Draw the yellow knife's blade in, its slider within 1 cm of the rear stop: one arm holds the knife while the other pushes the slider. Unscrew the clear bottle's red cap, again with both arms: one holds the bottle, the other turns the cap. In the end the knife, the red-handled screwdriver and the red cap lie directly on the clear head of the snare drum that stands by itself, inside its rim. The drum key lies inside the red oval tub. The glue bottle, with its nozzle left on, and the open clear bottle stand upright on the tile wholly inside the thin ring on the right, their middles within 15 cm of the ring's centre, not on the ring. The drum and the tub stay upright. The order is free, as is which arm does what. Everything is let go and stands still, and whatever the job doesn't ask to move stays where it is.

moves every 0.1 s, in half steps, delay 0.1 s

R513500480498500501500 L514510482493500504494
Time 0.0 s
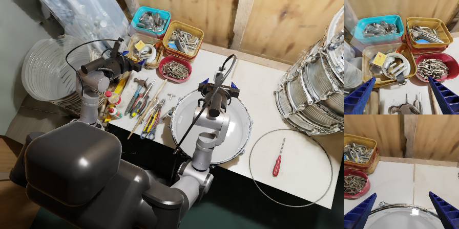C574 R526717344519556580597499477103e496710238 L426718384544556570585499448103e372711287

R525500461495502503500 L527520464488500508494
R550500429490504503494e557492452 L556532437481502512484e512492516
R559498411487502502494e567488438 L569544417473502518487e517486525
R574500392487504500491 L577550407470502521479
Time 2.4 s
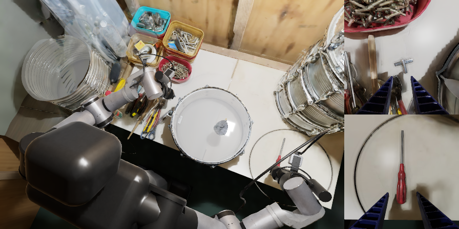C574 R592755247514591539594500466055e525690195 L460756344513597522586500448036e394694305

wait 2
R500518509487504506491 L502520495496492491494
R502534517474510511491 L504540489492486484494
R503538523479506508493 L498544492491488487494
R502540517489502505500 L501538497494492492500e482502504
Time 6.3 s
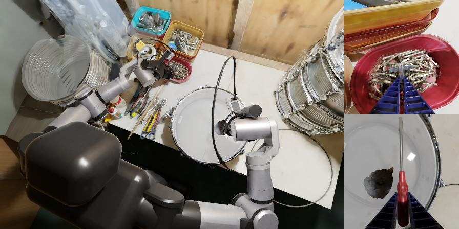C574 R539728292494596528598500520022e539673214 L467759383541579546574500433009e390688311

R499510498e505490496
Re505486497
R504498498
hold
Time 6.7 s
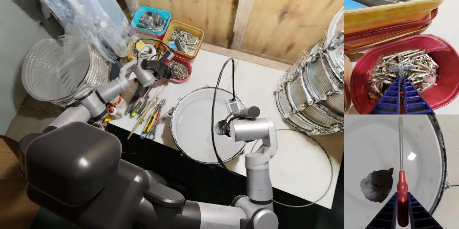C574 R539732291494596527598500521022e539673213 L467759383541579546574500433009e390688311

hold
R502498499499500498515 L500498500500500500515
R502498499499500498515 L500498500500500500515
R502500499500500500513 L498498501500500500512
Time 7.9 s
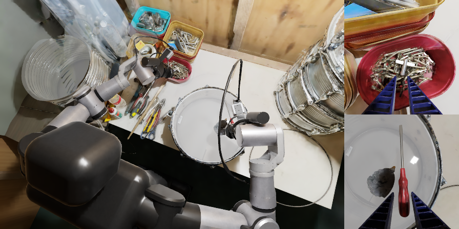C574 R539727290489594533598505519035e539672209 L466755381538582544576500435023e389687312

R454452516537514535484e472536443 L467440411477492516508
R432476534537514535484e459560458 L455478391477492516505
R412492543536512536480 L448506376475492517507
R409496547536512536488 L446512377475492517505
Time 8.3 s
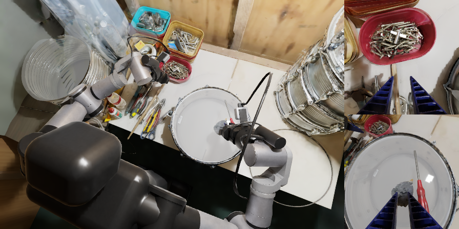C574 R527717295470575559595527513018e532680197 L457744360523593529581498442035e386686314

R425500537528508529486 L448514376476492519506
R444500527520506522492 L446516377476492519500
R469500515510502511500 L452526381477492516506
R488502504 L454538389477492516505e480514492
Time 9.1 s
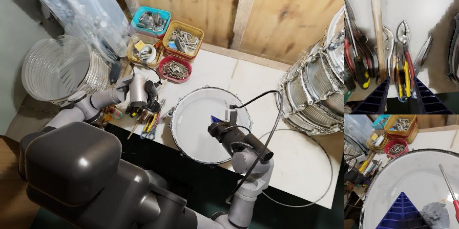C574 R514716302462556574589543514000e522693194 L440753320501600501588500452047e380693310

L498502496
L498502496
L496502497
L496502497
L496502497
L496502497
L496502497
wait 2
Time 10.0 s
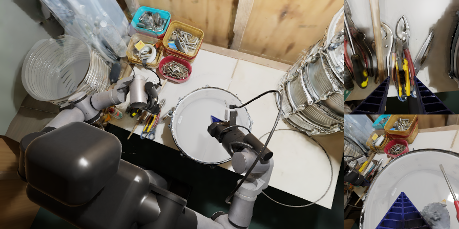C574 R514716302461556574589543515000e522693194 L440754319500600500588500452047e380694309

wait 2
L500506500500498500495
L500512500498496501495
L501516502
L503516501500496500500e494478519
L502514499e492472524
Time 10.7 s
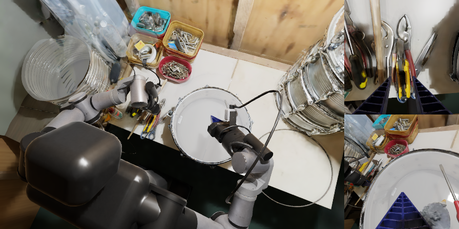C574 R514716302461556574589543515000e522693194 L440756319500600499589500454043e379694309

L499512507503496501500
L502512504
L502508504e500482513
L502510499498498501500e502478517
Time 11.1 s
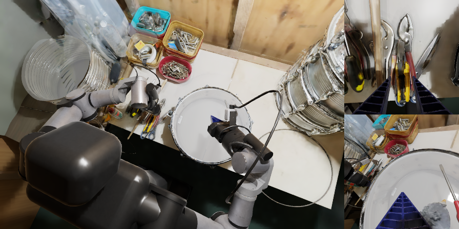C574 R514716302461556574589543515000e522693194 L440759319500600500590500456043e378691312

L501510506
L502514504
L502510504
L503510501e500486509
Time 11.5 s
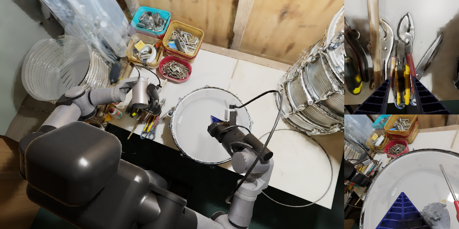C574 R514716302461556574589543515000e522693194 L440761319499600499590500457043e378688313

L503512501e501484511
L499510507
L499512503
L501512502
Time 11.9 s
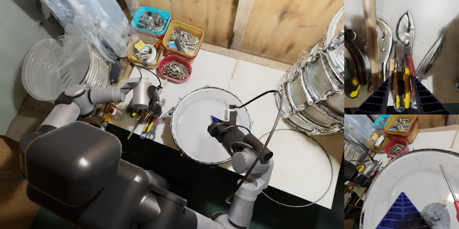C574 R514716302461556574589543515000e522693194 L440763319499600498590500457043e378687314

L501512502
L503508501500498500460
L500500500500500500460
L500500500500500500469
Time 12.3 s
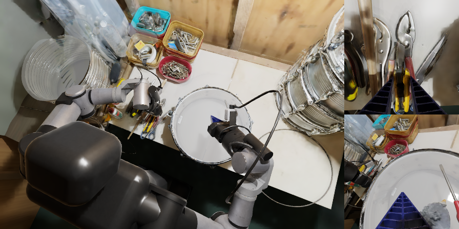C574 R514717302461556574589543515000e522693194 L440765319500600498591500458032e378687314

L500500500500500500469
L503500501500500500469
hold
L503476501501492497490
L504450503501484497490
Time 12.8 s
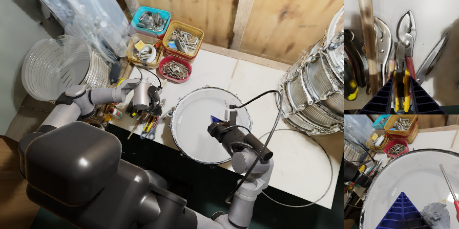C574 R514717302461556574589543515000e522693194 L440764319499600498591500459032e378687314

L507408505501474493490
L510380506503468492490
L517364507504462489490e491436536
L526360503505458488490e500428536
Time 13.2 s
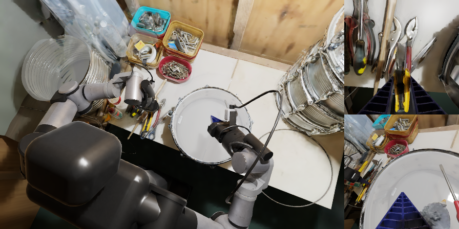C574 R514716302461556574589543515000e522693194 L439749319502600498597498476032e375683317

L558378496508454489490
L591398477505452488490
L617436461503456487490
L629464459504458489490e603458487
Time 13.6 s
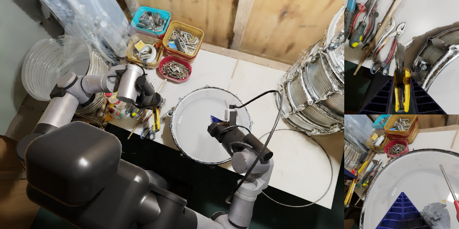C574 R514716302461556574589543515000e522693194 L453724315509600504598490515032e385672321

L630484456503460492490e606456479
L625488461504462494490
L600504468502470495490
L577516480502476495490
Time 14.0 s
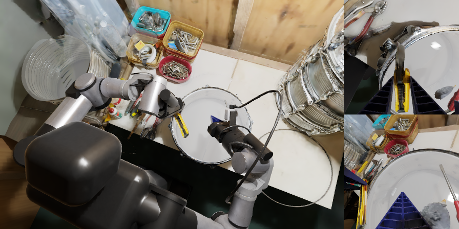C574 R514716302461556574589543515000e522693194 L476721307513599508590485541032e404666316

R476506487501500497500 L551528490503486496490e536480482
R449512474502500495500 L539532492e524476490
R427520465504500494500 L522536505
R416524461505500496500 L518540500
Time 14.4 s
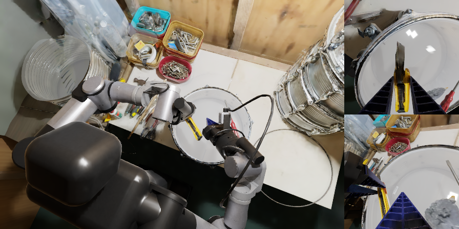C574 R507718299463556574591540515000e517694190 L488727303515598510585482550032e413663312

R426530472503500496500 L511526499
R441532484503500496500 L504508500e504484500
R466518494 Le504480503
R487506495
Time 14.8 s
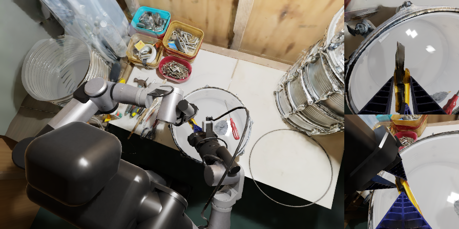C574 R495724295466555576592536515000e507698182 L490731303515598510585482550032e414663310

hold
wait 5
R495510509
R492520515
R492526511
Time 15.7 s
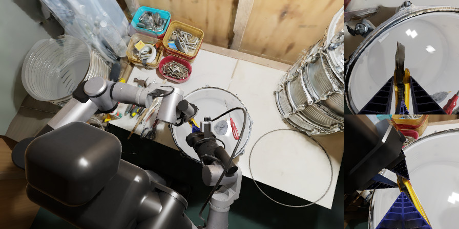C574 R493726295465555576592536516000e505699182 L490731303515598510585482549032e415662311

R495524504
R500524500
R499524498
R508522485
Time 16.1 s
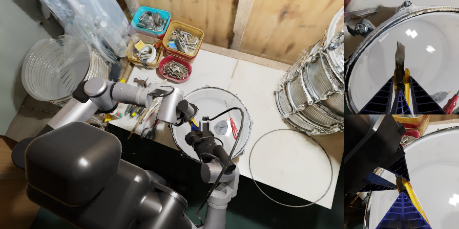C574 R492728297465554576592536516000e504700183 L490731303515598510585482549032e415662311

R516522470
R524522462493500499500
R524520462492500497500
R525520461492502497500
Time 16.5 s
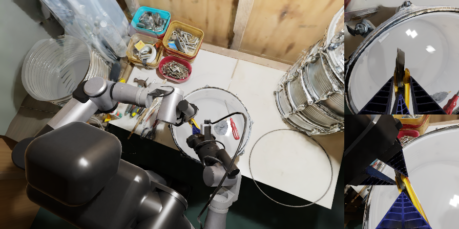C574 R493729294464552577591537518000e502698179 L490731303515598510585482549032e415662311

R525520461493502499500
R520520472495502498500
R512522483494502496500
R514506484492502497500
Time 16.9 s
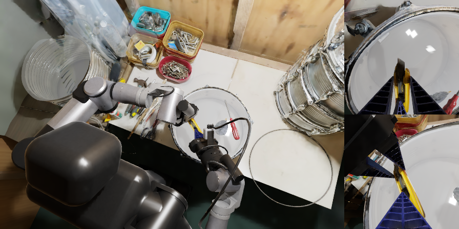C574 R496728290464552577591537517000e502696176 L490731303515598510585482549032e415662311

R515492481492500497500
R514478482
R508468489
R505482493
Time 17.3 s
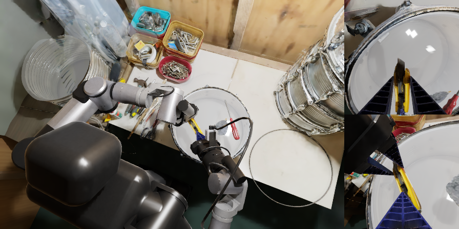C574 R497726287465555576592537516000e503694175 L490731303515598510585482549032e415662311

R503496496
hold
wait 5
L499502503501500502514
L499502503501500502514
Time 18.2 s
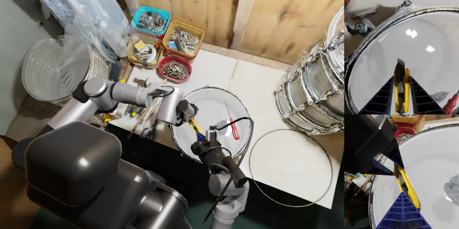C574 R498724286465555576592536516000e504693174 L490731303515598510585482549032e415662311

L499502503501500502512
hold
hold
hold
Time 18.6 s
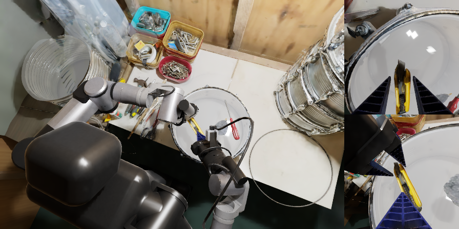C574 R498724286465555575592536516000e504693174 L490731304514599510585483550045e415662310

hold
L497474499500506500500
L492450502498510501500
L471422514499516503500
L449410523500520504500
L417434536499522503500e427454551
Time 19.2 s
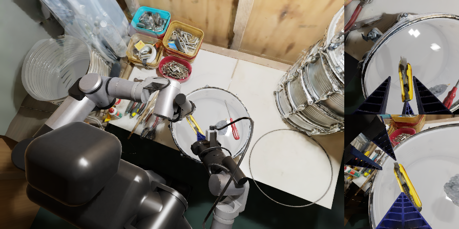C574 R498724286465555575592536516000e504693174 L485720305512599508590486542045e411657314

L393462541499524503500e400468556
R486478513508492498514 L378484547500522504505
R473456527519484497511 L379490539498522505505
R457442544527478496524 L380492541500522504500
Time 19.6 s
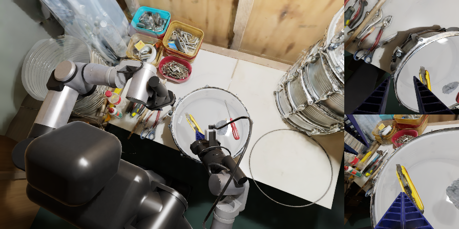C574 R496721288462553576591535521007e505694176 L463713314510599505596489526048e392651323

R449440554530474494516 L380490541500522504500
R435448563531472496524 L378490542498522505500e384472508
R434458566530474497516 L378490542497520504500e385466497
R431470568530474497524 L377492545500520504500
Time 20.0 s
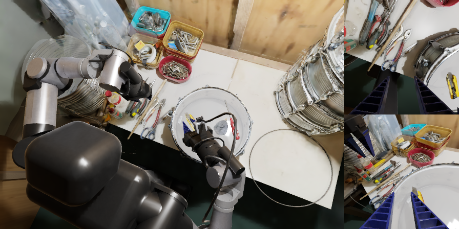C574 R485710299450539578587524544037e508698184 L438710323507600503599493509049e369648326

R430476570530472497516 L378494542498520505500
R430480570528472497524 L379498544498520505505
R430478570528474497516e488534588 L380504546500518504505
R438482560526478498518e484528577 L384512541500518504500
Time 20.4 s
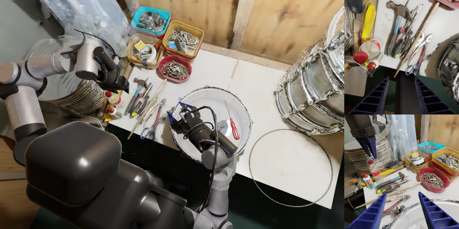C574 R473706311438527574578511562063e509704198 L415709331504600501600496495051e350644323

R447486551521480498511 L391518540498518505500
R471494528509490500506 L415518531497514504500
R489496510 L436514525499508503500
L469508513
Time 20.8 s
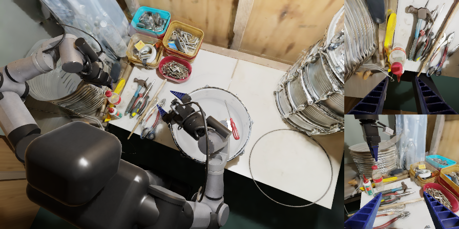C574 R463703321429518568569500572082e508708211 L392712339500600500598500480053e335642316

L489504505
hold
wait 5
L502516490
L504536480
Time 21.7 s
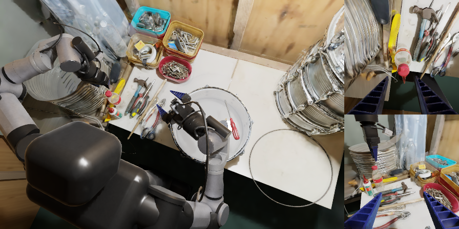C574 R463703321429518568569500572082e508708211 L390714340500600501598500480053e333642314

L499546476498500501494
L498546479498500501494
L500542487
L500540491
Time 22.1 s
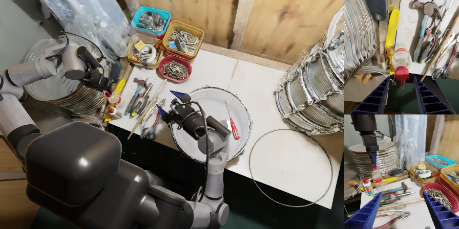C574 R463703321429518568569500572082e508708211 L390722337500600501598500480048e332644314

L499524494498500501460
L500510496498500501460
L501502497500500500466
L501502497500500500469
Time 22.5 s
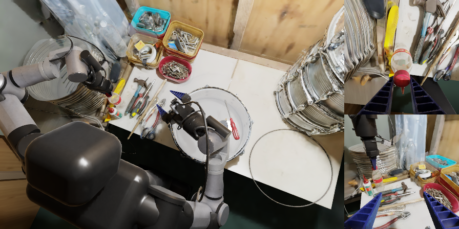C574 R463703321429518568569500572082e508708211 L390726337500600500598500480031e332645314

L501502497500500500469
L499502498500500500469
hold
hold
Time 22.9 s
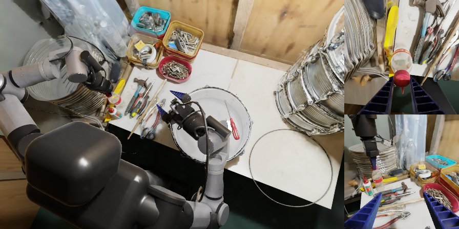C574 R463703321429518568569500572082e508708211 L390726336500600501598500480031e332645314

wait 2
L502476499
L504452498
L511410504
L513386503
L540378505
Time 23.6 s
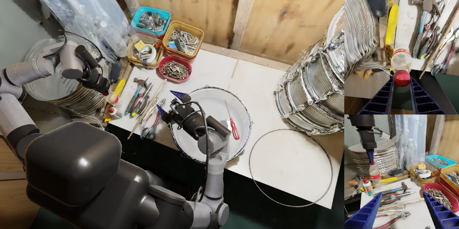C574 R463703321429518568569500572082e508708211 L391714335499600499598501479031e334641314

L564382500
L598408496
L618430495
L628450488e619468533
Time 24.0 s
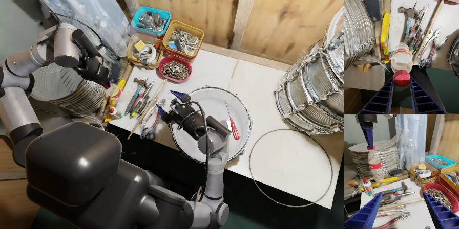C574 R463703321429518568569500572082e508708211 L402695335500600500598501480031e343637319

L626458489e619460520
L627460491
L628462488
L616468483
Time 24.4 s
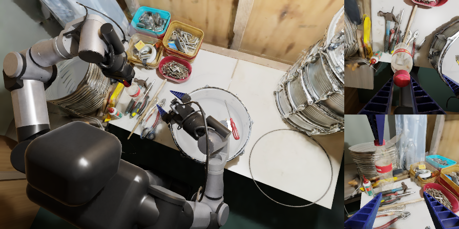C574 R463703321429518568569500572082e508708211 L432686332500600500598500479031e371631324

L601476479e598464476
L583484475e578462473
L570488475
L565492468
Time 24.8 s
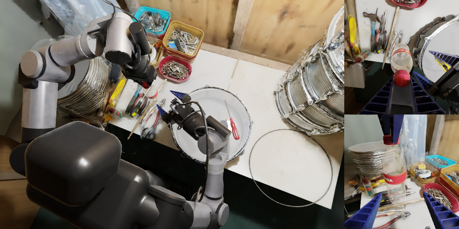C574 R463703321429518568569500572082e508708211 L451682327500600501598500479031e391626320

L565496464
L558498465
L551498468e547482468
R500500500500500500460 L529496481e525482479
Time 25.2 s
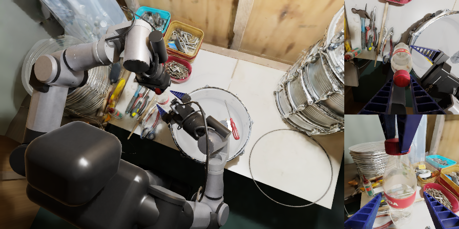C574 R463703321429518568569500572082e508708211 L463682321500600500598500479031e401625316

R500500500500500500460 L507494496
R500500500500500500460
R500500500500500500460
R500500500500500500460
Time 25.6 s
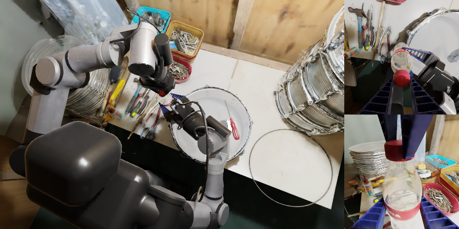C574 R463703321429518568569500572055e508708211 L466682318500600501598500479031e405623314

R500500500500500500460
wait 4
L500498500500478500490
L500498500500458500490
L500500500500436500490
